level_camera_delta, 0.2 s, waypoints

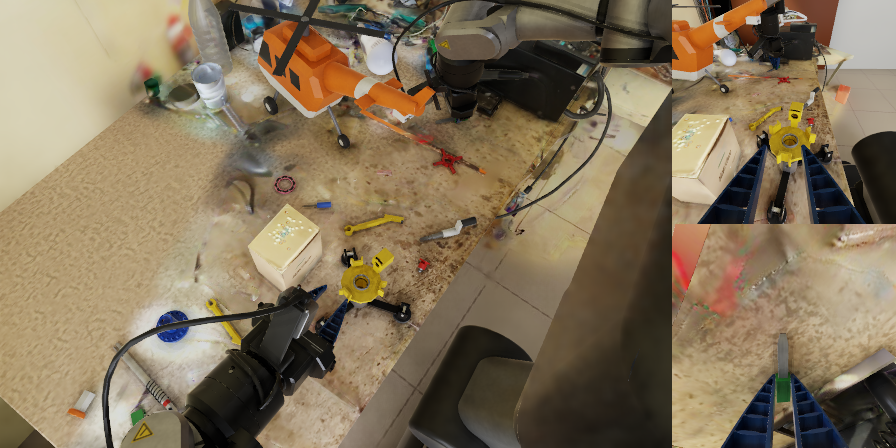R 282 719 680, 21 97 13, -20 -9 98, 14. L -7 574 191, 56 31 77, 81 -3 -58, 33. Camera 733, 0 88 48, 100 0 0

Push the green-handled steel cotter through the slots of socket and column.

R500500500500500500486 L509468548485509507496
